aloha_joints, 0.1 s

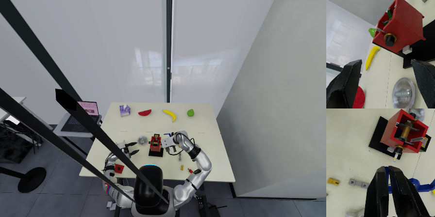R joints -100 -67 56 -3 29 30 84, 287 -78 238, 12 45 -89, 91 31 28, 5. L joints -33 55 -14 40 -19 -66 -54, 319 155 141, 46 -88 -12, -50 -15 -85, 59. Camera -76 -66 1005, 67 3 -74, 1 -100 -3
[-0.576, 0.968, -0.243, 0.690, -0.329, -1.154, -0.940, 0.72, -1.738, -1.161, 0.973, -0.051, 0.509, 0.518, 1.468, 0.06]

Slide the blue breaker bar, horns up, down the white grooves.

[-0.576, 0.968, -0.243, 0.690, -0.329, -1.154, -0.940, 0.73, -1.663, -1.001, 0.904, 0.122, 0.679, 0.628, 1.318, 0.00]
